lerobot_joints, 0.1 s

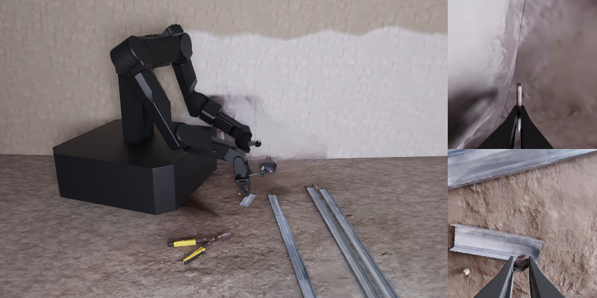R joints -31 -1 66 -48 -48 -35 48, 429 -2 57, 22 2 -98, 18 -98 2, 17. L joints 4 -27 -11 58 21 33 -75, 241 471 44, -29 29 -91, 49 -78 -40, 4. Camera 904 -1604 878, -32 88 -34, 94 34 0
{"right_j1.pos": -31.0, "right_j2.pos": -1.0, "right_j3.pos": 65.7, "right_j4.pos": -47.7, "right_j5.pos": -47.5, "right_j6.pos": -35.1, "right_j7.pos": 48.2, "right_grip.pos": 17, "left_j1.pos": 4.0, "left_j2.pos": -26.6, "left_j3.pos": -11.0, "left_j4.pos": 58.2, "left_j5.pos": 20.5, "left_j6.pos": 33.0, "left_j7.pos": -74.9, "left_grip.pos": 4}

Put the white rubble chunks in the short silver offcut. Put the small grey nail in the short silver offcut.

{"right_j1.pos": -30.4, "right_j2.pos": -2.3, "right_j3.pos": 65.0, "right_j4.pos": -45.3, "right_j5.pos": -48.2, "right_j6.pos": -34.6, "right_j7.pos": 46.5, "right_grip.pos": 0, "left_j1.pos": 3.7, "left_j2.pos": -26.6, "left_j3.pos": -11.1, "left_j4.pos": 58.8, "left_j5.pos": 20.5, "left_j6.pos": 32.8, "left_j7.pos": -74.4, "left_grip.pos": 0}
